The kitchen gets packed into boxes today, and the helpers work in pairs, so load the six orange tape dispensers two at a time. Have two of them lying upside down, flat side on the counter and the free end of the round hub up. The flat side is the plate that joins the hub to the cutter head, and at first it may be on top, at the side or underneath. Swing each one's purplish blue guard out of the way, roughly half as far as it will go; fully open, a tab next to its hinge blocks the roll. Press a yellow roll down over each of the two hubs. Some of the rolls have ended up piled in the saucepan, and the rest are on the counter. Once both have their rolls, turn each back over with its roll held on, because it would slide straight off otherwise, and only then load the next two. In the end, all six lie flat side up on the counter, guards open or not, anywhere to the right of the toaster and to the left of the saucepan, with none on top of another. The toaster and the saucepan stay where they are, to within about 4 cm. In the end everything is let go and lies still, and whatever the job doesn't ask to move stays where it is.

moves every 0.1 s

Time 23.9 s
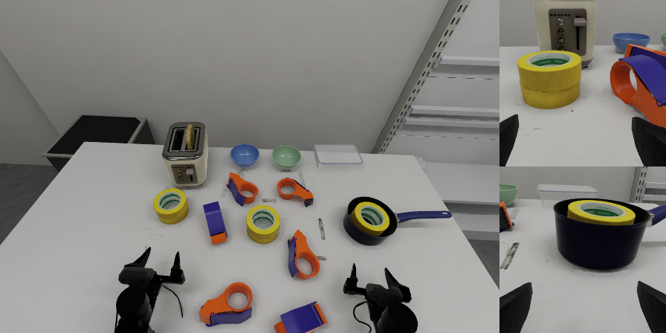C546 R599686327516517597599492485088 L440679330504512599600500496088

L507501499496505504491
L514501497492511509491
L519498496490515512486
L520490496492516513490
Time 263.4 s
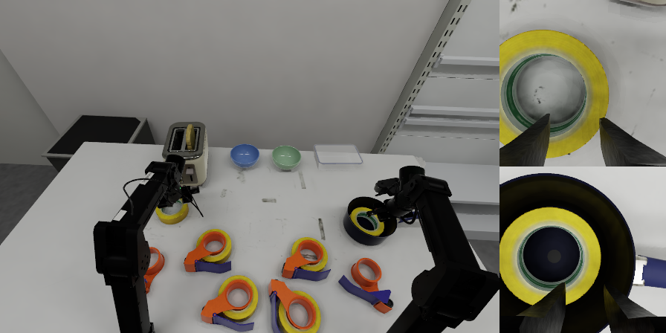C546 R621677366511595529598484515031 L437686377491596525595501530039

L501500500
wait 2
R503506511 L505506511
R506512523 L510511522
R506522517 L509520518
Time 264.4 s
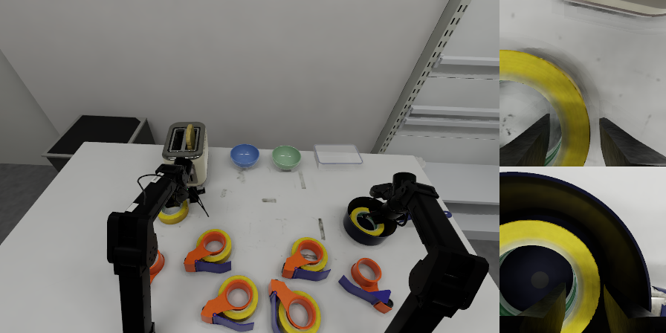C546 R623690371511595529598485515031 L440695383492596526596500530039

R503518501 L499505499500499500461
R502510501500500500469 L499503499499499500476
R503506498499501500469 L499503499499499500480
R502504496498501500477 L499503498499499500480
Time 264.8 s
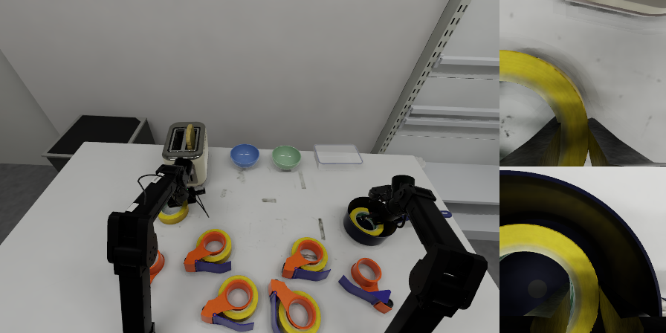C546 R624693373510595531598485516023 L441695384492596526596500530021

R502504496498501500477 L499503498499499500480
R502504496498501500477 L499503499
R502489496 L499503498
R502474496 L499503498
R502475497 L499503499
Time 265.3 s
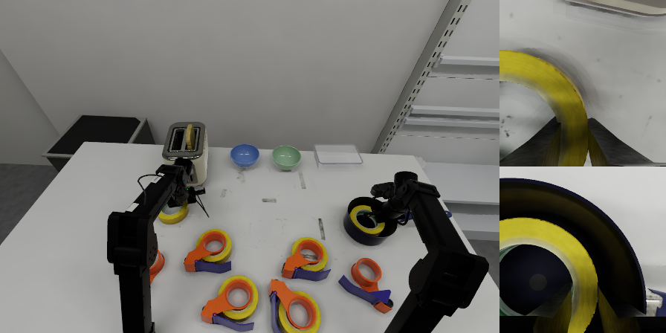C546 R624688372510595530598485515021 L441695384492596526596500530021

R501473498500500500479 L499503499
R500468497499500500479 L499503498
R500472498500500500479 L499503498
R498470493 L499486491
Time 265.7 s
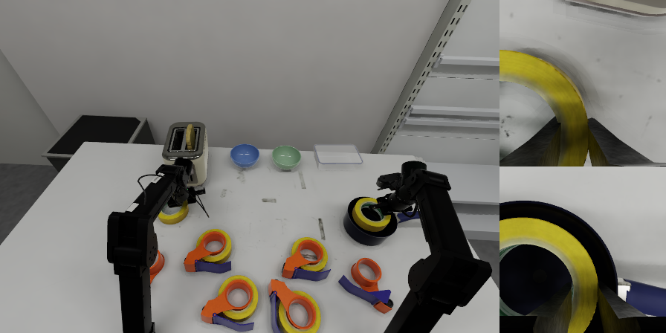C546 R625678373510595531598484515021 L441695384492596526596500530021

R496463489498498501490 L498469484499498500490
R492468479499494501490 L497465473500497500490
R488483469499491502490 L495467470502496501490
R486492464498490502490 L494476465500496501490
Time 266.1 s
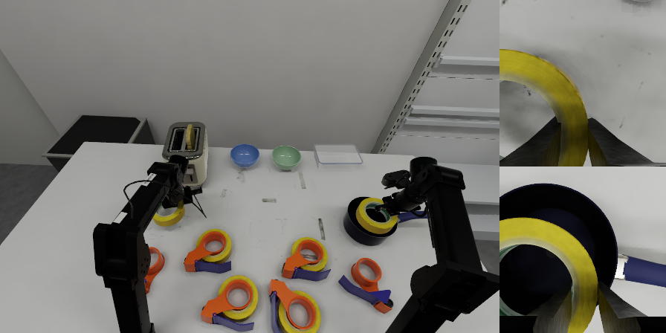C546 R622668366508595529597486521021 L441685376492596526595499531021

R491493478500493502490 L494487475499497501490
R490495478501493502490 L494488475500497502490
R488499472500492502490 L493487470501497502490
R486497466500490502490 L493483464501496502490
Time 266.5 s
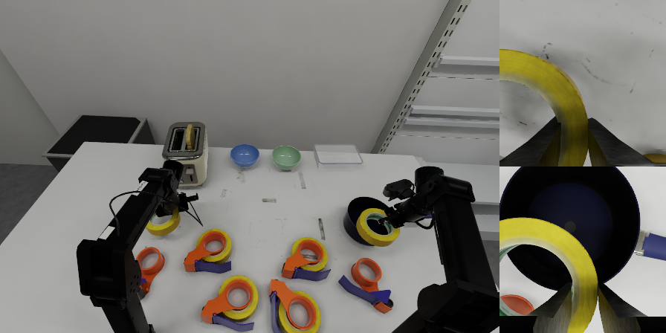C546 R618667354503596528594487532021 L439680363491597524594500534021

R490496478501492502490 L494487475501497501490
R490498478501492503490 L494491474500497501490
R488500472500491503490 L493493468500496501490
R485499466500490503490 L494490461500496501490
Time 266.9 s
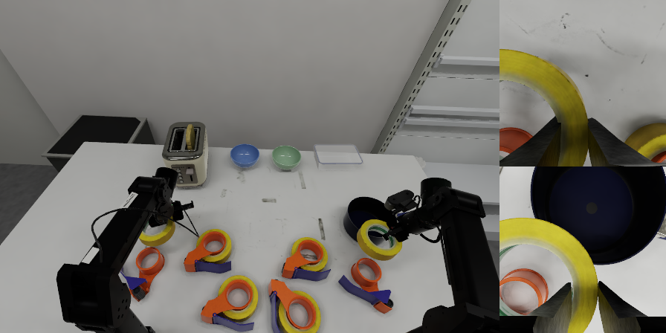C546 R615667344499596528591489541021 L438676352491597524593500536021

R489498477501492502490 L494492474501497502490
R490506481501493502490 L494495474500497502490
R491513483501494502490 L494497472501497502490
R491513483500495503490 L494496470501497502490
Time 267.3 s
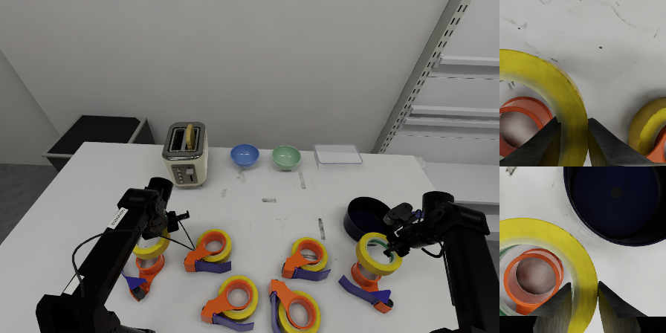C546 R612670336495596527587491548021 L437675341490596524592500538021

R493509487501495502490 L494497476501497502490
R494507491502496502490 L495498482500497502490
R495507495502497502490 L495502487500497502490
R496508498 L495506491
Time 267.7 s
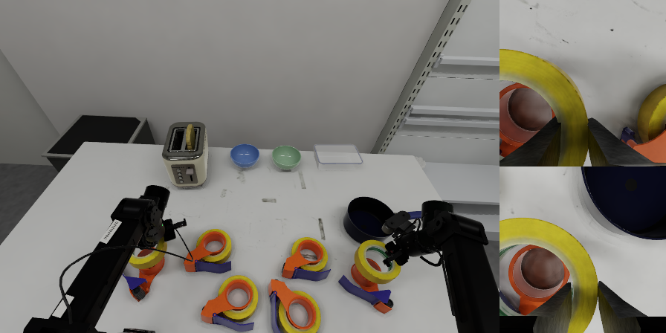C546 R611674333493596527585491552021 L437676335490597524592500540021

R496507499 L496506493
R497506499 L496504496
R497506499 L496503496
R497506499 L496504496
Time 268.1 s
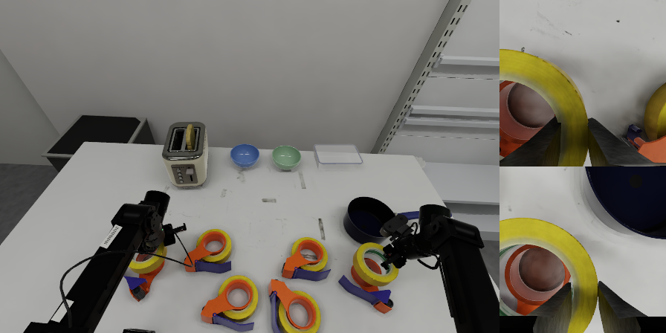C546 R611677332493596527585491552021 L437678333490597523592500540021

R496505499 L496504496
R496503500 L496502497
R497500500 L496500499
R497498500 L497498500
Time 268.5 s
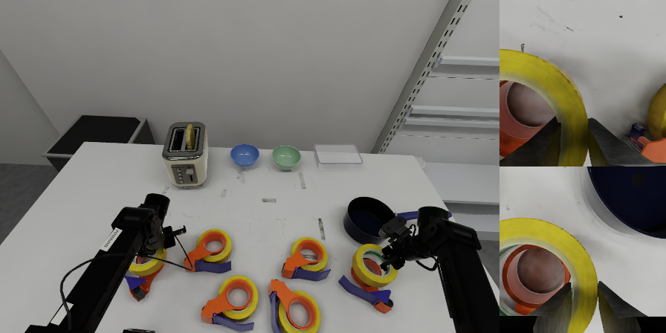C546 R611679332493596527585491552021 L437679332490597523592500540021

R496498499 L497498500
R496498499 L496498499
R496498499 L496498499
R496498499 L496498499
R496499500 L496498499
R497499500 L496498499
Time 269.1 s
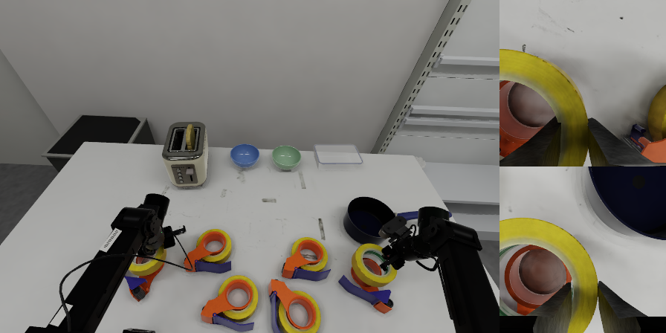C546 R610679332493596528585491552021 L436679332489596524591500541021

L497499500
hold
hold
hold
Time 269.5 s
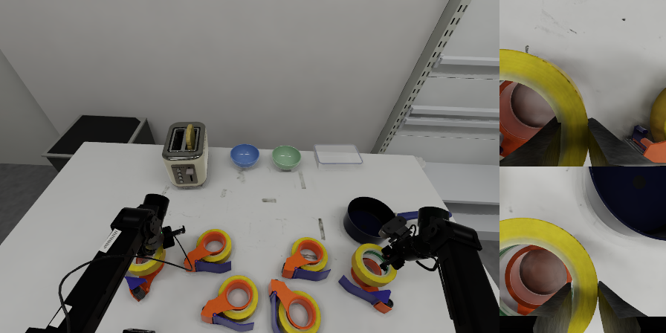C546 R610679332492596528585491552021 L436679332488596524591501541021

R502506504492500503490 L501507506494500504490
R505512508484500505490 L503514511487500508490
R505517506483500505490 L503518509486500509490
R503518500485500505490 L501517503489500508490
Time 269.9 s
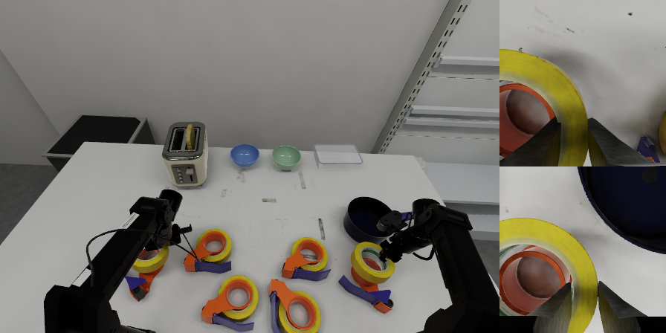C546 R611684336486598513585505553021 L437685336480597511591514539021

R502511497491500503490 L499509499493499506490
R500504493496500501490 L496502496497499503490
R497500489 L494499492
R496500488502500498490 L493499491502500499490
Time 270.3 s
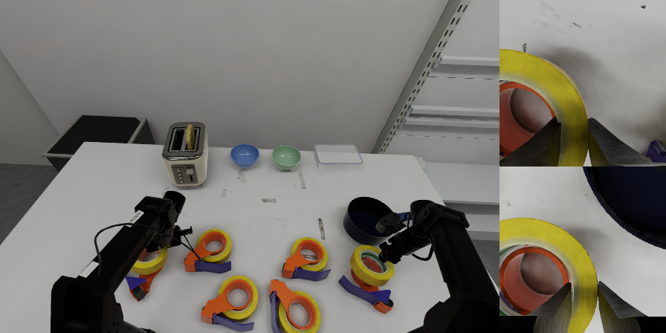C546 R611685333485598509585509552021 L435687334477597508590518540021

R497501490504500497490 L494500491504501497490
R498501494510500494490 L497500495509501493490
R500503496514500492490 L500501497512501490490
R501505498511500494490 L502504499509501492490
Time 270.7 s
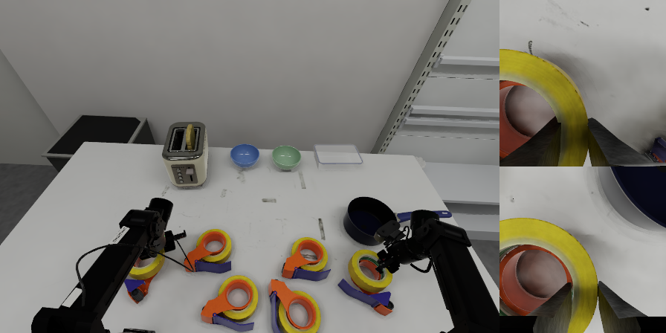C546 R609686330490597521585497553021 L434687332484597519591506542021

R503507501506500496490 L503506501506502495490
R503508503504500497490 L503508502504502496490
R503506502503500497490 L503505502503501497490
R503502501502500497490 L503502502502501498490
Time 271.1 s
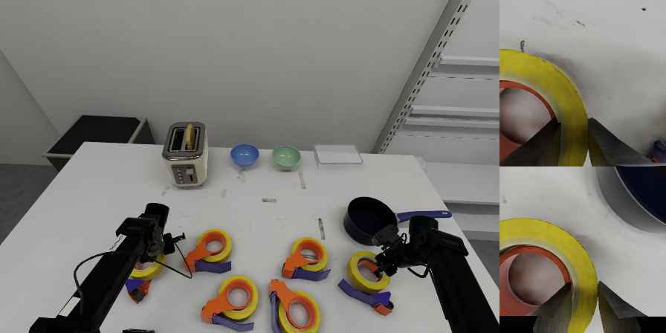C546 R609688331492596526585493552021 L434689332488596524591501542021

R503500501 L502500501
R503500501 L502500501
R503500501 L502500500
R503500501 L502500500
R503500501 L502500500
R503500501 L502500500
R503500501 L502500501
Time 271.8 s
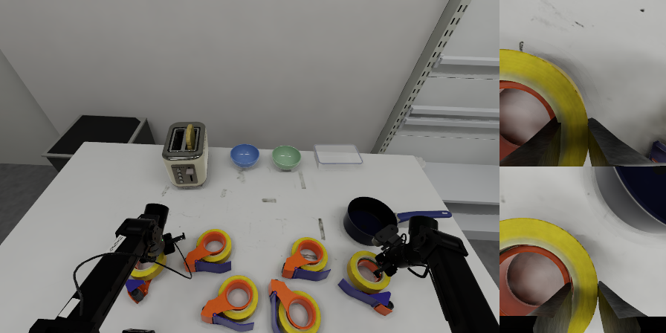C546 R609688331493596527585492552021 L434689332488596524591500542021

R502500500 L502500500
hold
hold
hold
hold
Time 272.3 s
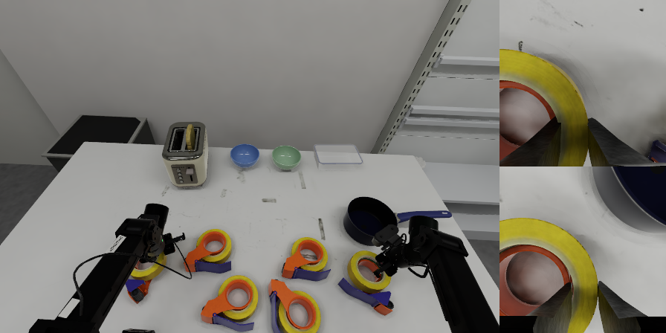C546 R610688331494596527585491552021 L434689332489596525591500541021

R501500500500500500529 L501500501500500499530
R501500500500500500529 L501500501500500499530
R500500500500500500524 L501500500499500500524
R500501499499500500506 L500500499499500500506
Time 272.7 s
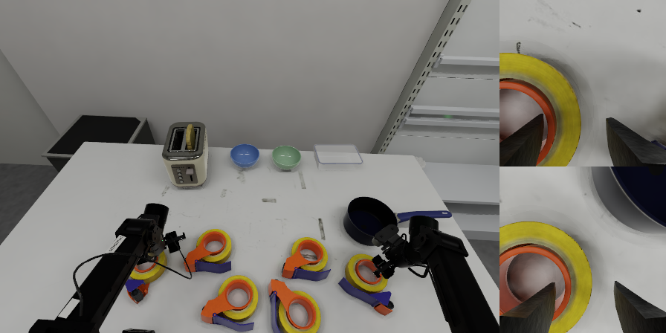C546 R610688331494596527585490552048 L434689332489596525591499541049

hold
hold
hold
hold
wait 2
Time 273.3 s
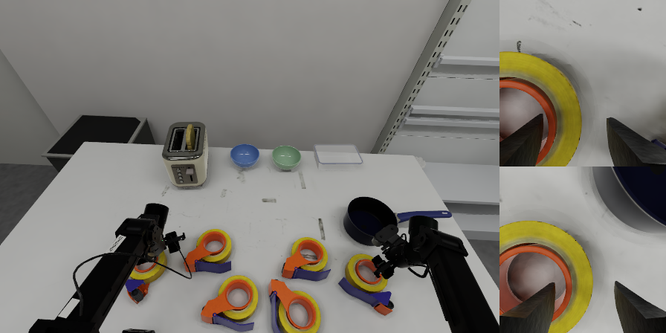C546 R610688331494596527585491552049 L434689332489596524591500541050

hold
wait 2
L500499498494503498500
L499499496489507496500
L500499493486509495500
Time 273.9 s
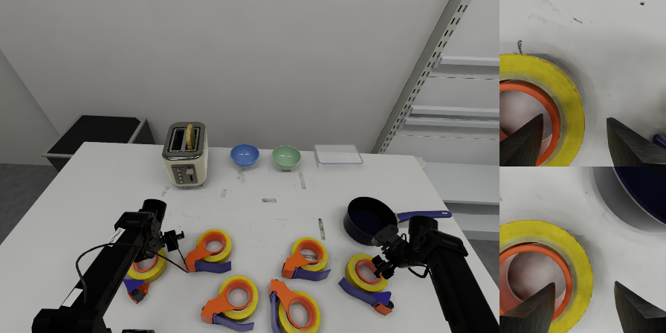C546 R610688331494596526585491552049 L434689332492598517593501537050

L501499490484510494500
L501503491485510495500
L501508491486509495500
L502516493492506496500
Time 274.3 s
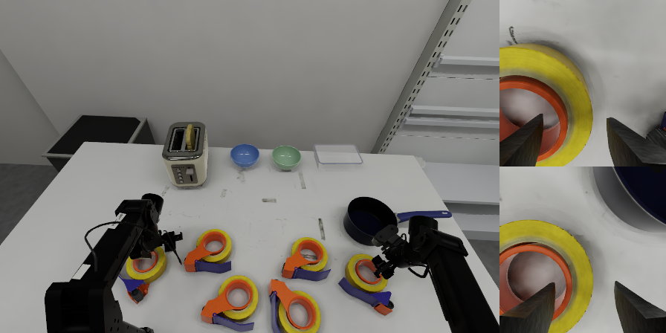C546 R610688331494596526585491552049 L433690329498600500596502527050

L502522496497503498500
L502520498
L502515500
L502508500500500499460
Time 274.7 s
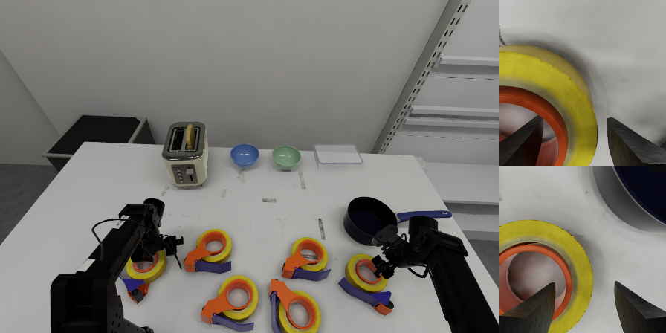C546 R610688331494596526585491552049 L433696329498600499597502526043

L502505499499500499460
L502503498499500499464
L501503498499500499475
L501503498499500499475
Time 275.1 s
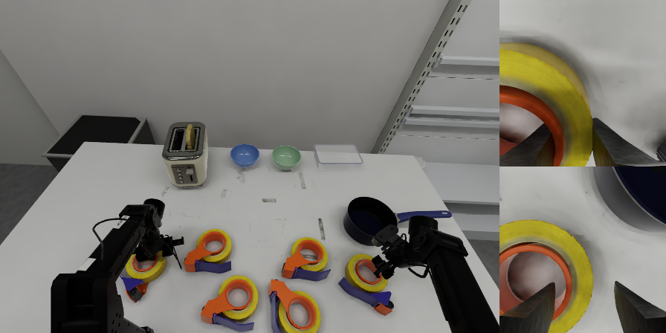C546 R610688331494596526585491552049 L433696329500600499597501526026

L502503498499500499475
L502488498
L503473498
L502470498500499499490
L506468497502498497490
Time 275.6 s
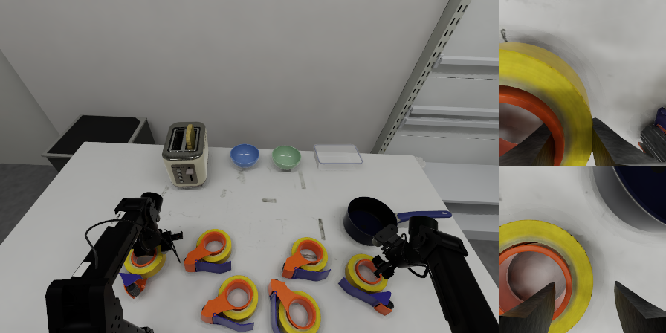C546 R610688331494596526585491552049 L434688330501600500597499526026

L510466496503496495490
L512462498505495494490
L509475498503497496490
L510476498503497495490
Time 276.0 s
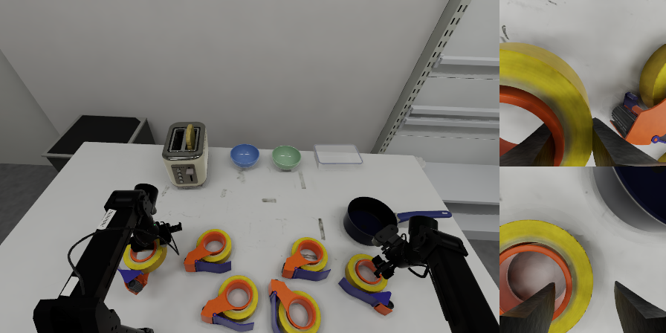C546 R610688331494596526585491552049 L438677330507600506595491530026

L513470498505496493490
L516462499507495492490
L512473499505496494490
R497482501500500502500 L515466499506495492490
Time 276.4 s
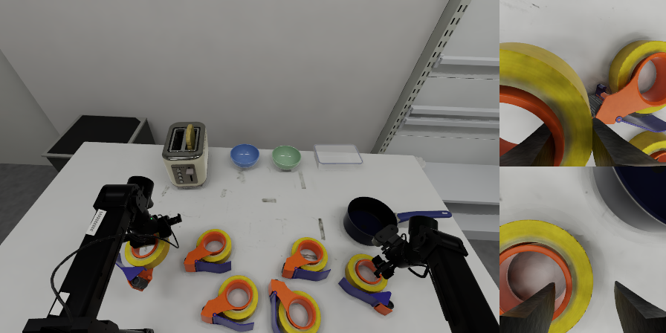C546 R610687331494596526585491552049 L442665330515598513592482534026

R495465501501499503500 L519453500508493489490
R485466501501498507500 L522450501510493488490
R475478499500496512500 L522458499508494488490
R471483499500495514500 L520464499507495489490
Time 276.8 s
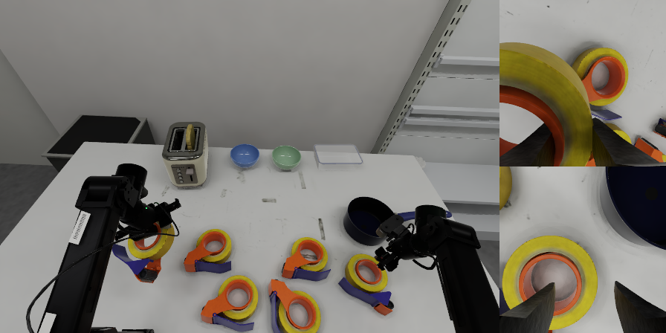C546 R605676332485595528583497555049 L449648331525593526586466538026

R481489499501497510500 L513477500505497492490
R476492501501496512500 L518479500506497489490
R468492502502494516500 L525475501507496485490
R473493502502495513500 L522478502507497487490
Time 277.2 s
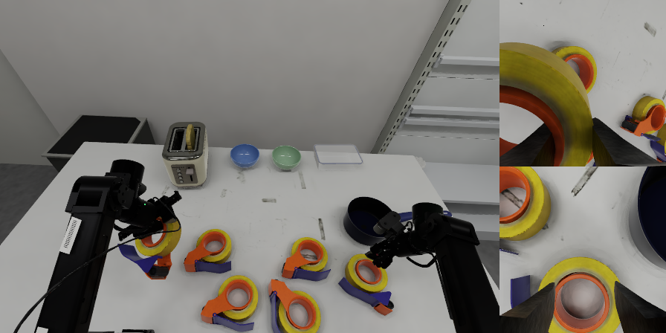C546 R596673333470591528580508560049 L455641331535588533579454540026

R472494502502495514500 L524483504508498484490
R466494503502494516500 L527488505508498482490
R459493504502493520500 L534489505509499477490
R458493504502493521500 L535491505509500476490
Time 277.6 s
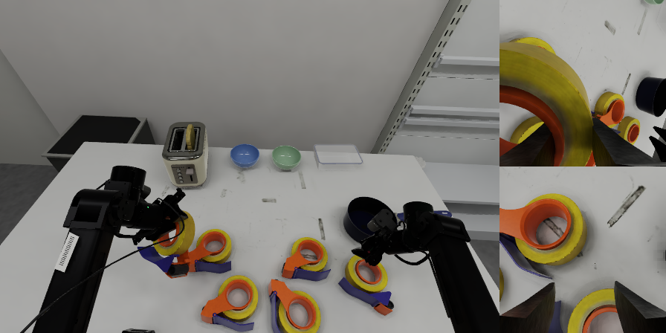C546 R583671334450582527572521566049 L464638332551576541566435539026

R459492504503493521500 L535492506508502475490
R459491504503492521500 L537491506508503475490
R459490504503493521500 L538489505507505475490
R459490504503493521500 L537487504507507475490
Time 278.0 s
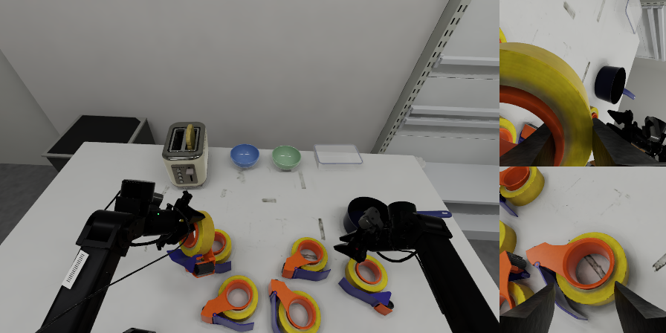C546 R568668335429566524558535573049 L476639333570557543546418534026

R459488504503493521500 L537487503506509475490
R460487505503492521500 L537487502505511476490
R461486504503493521500 L537486501504513477490
R461486504503493521500 L537485500503515477490
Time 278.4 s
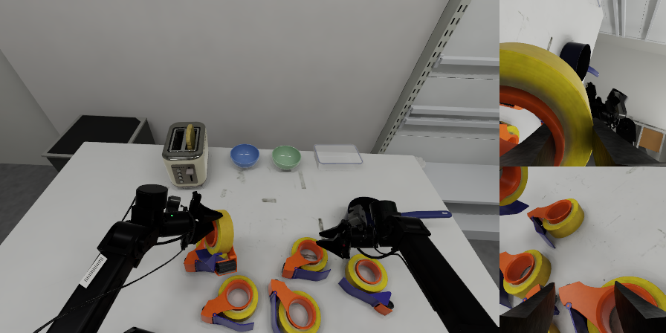C546 R554665337415548519543544579049 L487639334584539537529409530026

R476490503502495514500 L525486499503511485490
R476489504502495514500 L524486498503512486490
R469488503502494516500 L529488497502515484490
R476490502502495513500 L523490496502513488490
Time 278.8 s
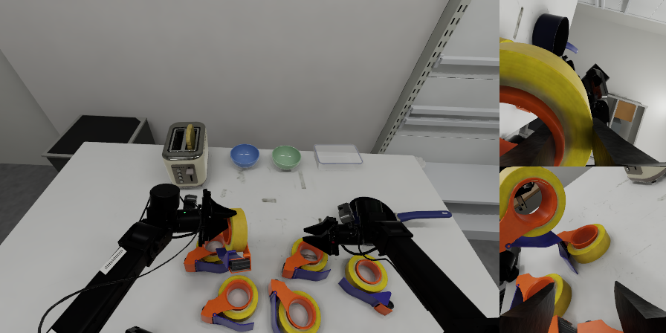C546 R543661338406531513528549582049 L496638336594523526515406529026

R480490503502496512500 L521489495502513489490
R478491502502496512500 L521488495503514489490
R476490502502495513500 L522491495502514489490
R486492503502497509500 L513491493502510493490
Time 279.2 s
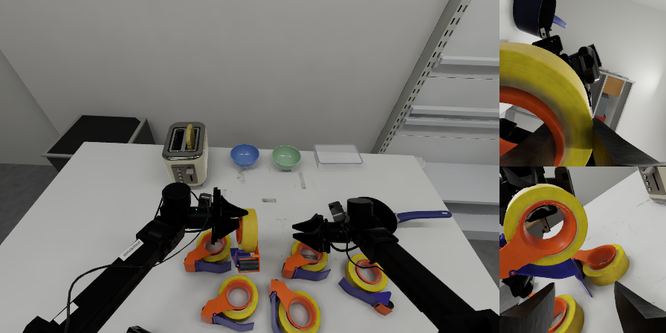C546 R534658339402515509516551585049 L505637336598512512508405530026

R490493502501498507500 L510490494503509494490
R489495501501498507500 L511492495503509494490
R488495501501497507500 L511492495503509494490
R490495501502498505500 L509492494503507495490
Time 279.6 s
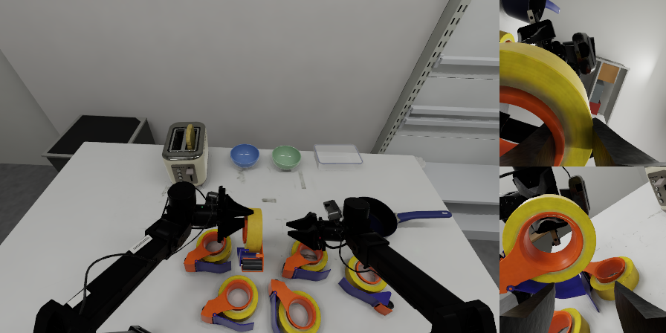C546 R530656339400508506509551585049 L508636336600507505505405529026

R492495500502498504500 L508493494502507495490
R493497500501498504500 L507494495502506496490
R493498501501498504500 L507495496502506496490
R493498500501498505500 L507495495502506496490
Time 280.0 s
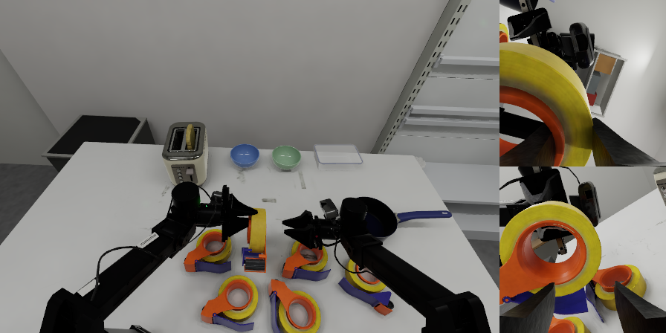C546 R527655340400503504505551586049 L511636335600503500503405530026

R495498499501499503500 L505494495503505497490
R498498499 L502494495503503498490
L501495496503502498490
L500495496503502498490
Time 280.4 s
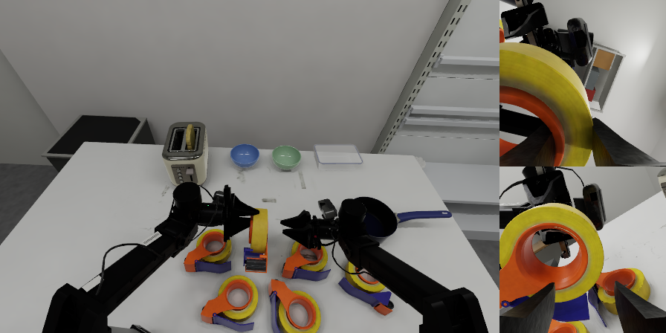C546 R526654340400501503503551586049 L512636335600502498502405530026

L500495496503502499490
L500496496502502499490
L500496497502502499490
L500495497503502499490
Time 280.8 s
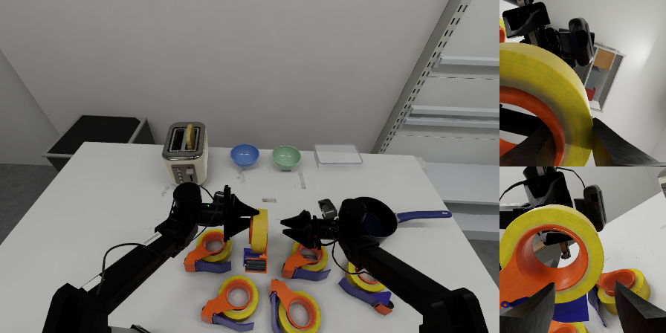C546 R526654340400501503503550586049 L512636335600502498503405531026

L500495497503502499490
L500495497503502498490
L500494497504501498490
L500494497504501498490
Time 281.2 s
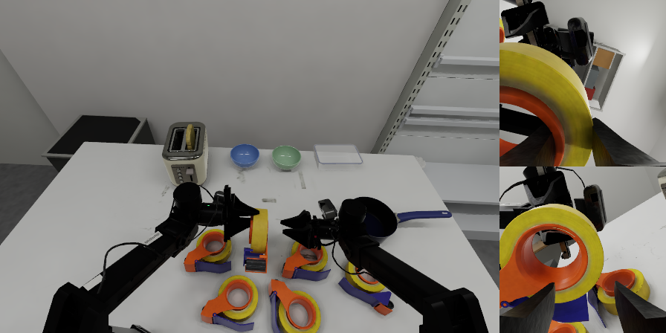C546 R526654340400501504504550586049 L512636335600502497502405530026

L500495497503501499490
L500495497503501499490
R488501504499499501500 L500495497503501499490
R476501507498497502500 L500495497503501499490
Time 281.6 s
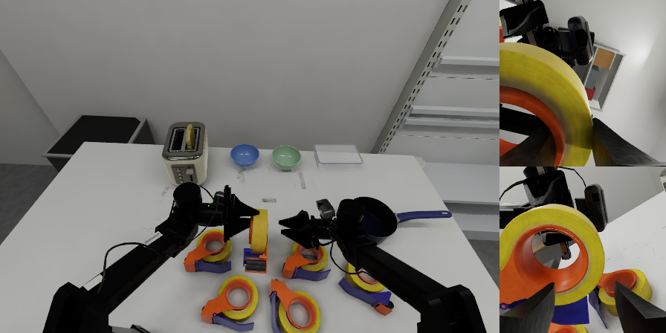C546 R525655340400500503502550586049 L512636335600502497503405531026

R481500507 L500494497503501499490
R484497506 L500495497503501499490
R483497505500499501500 L500495497503501499490
R483499504 L500495497503501499490
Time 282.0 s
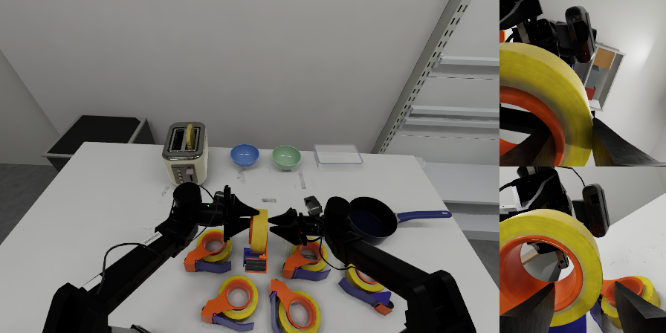C546 R516655341400499500499552585049 L512636335600502497503405530026

R486500503 L500495498503501499490
R488499502 L500495498
R489499502 L500496498
R491499502 L500496498
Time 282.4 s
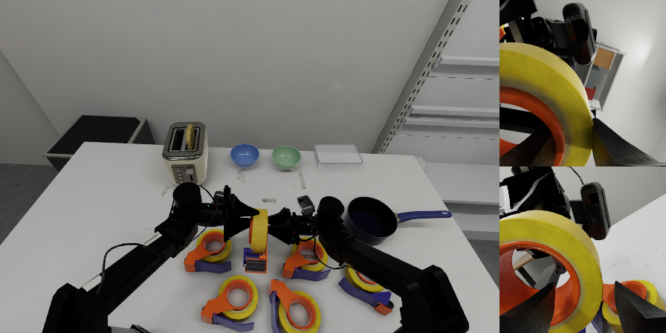C546 R511655342400499499499552585049 L512636335600502497502405530026

R492499502 L500496498
R495499502 L500496498
R495499502 L500496498
R494499502 L500497498
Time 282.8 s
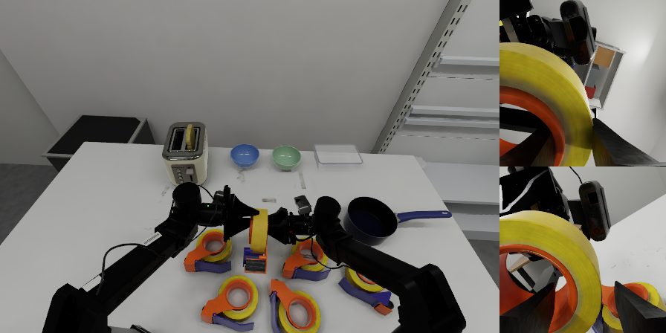C546 R509655342400499499499552585049 L511635334600501497502404528026

R494499502 L501498499
R496499502500500501460
R498499502500500501460
R499500503500501500464
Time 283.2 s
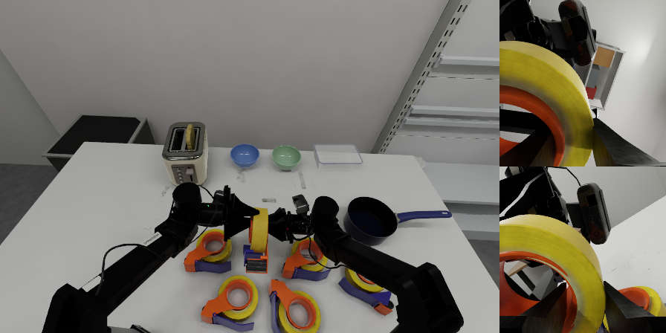C546 R508654342400498501499553585029 L512635335600501498502404527026

R500502501501500500471
R500502500501499500472 L500499498
R500502500502499500472 L500499498
L500499498
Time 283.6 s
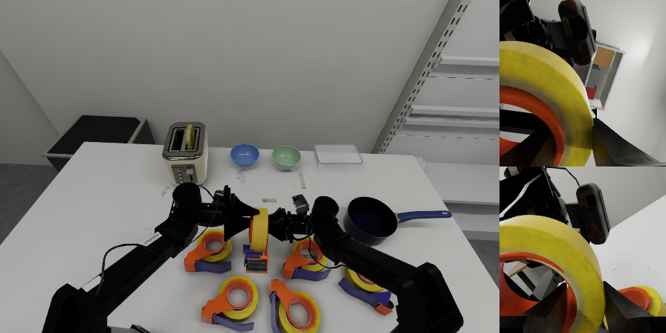C546 R508654342400498501499553585028 L512635335600501498502404527026

L500499498
L500499498
hold
hold
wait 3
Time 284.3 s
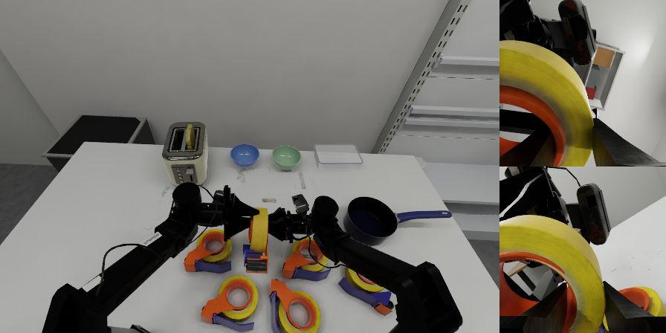C546 R508654342400498500499553585028 L512635335600501498502404527027

hold
L500499499499501500523
L500499500499501500523
R501501501497501499473 L500499502502499500518
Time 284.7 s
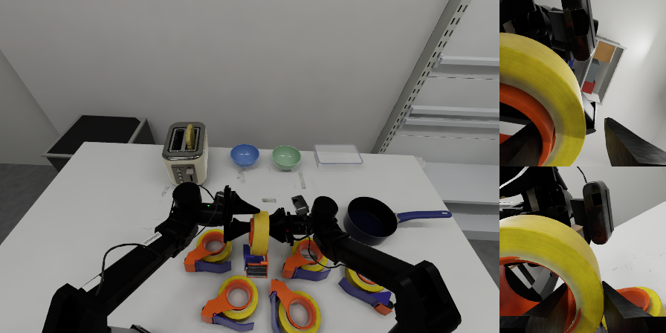C546 R508655341400498497496548588027 L512635333600501494503405531048

R501499503495503499474 L500501505503497500500
R500498504495503500474 L500502505503497500500
R500498504496503500490 L500502505504497500500
R500498504496503500490 L500502505504497500500
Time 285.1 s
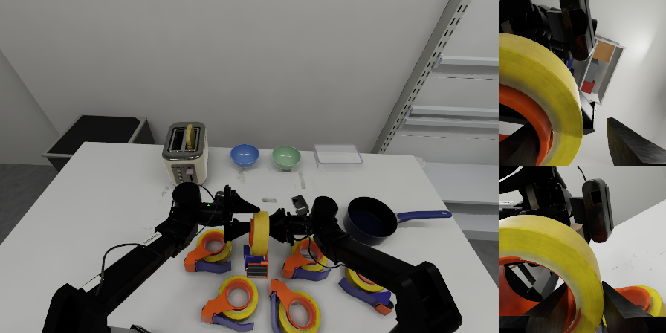C546 R508655341400498497497548587027 L512634333600501494503405531050

R507499504495503500490 L488502505504497500500
R514499504496503500490 L476502505504497500500
R519500513492505499490 L470502505508496502500
R519501519488506498490 L471503505511496503500
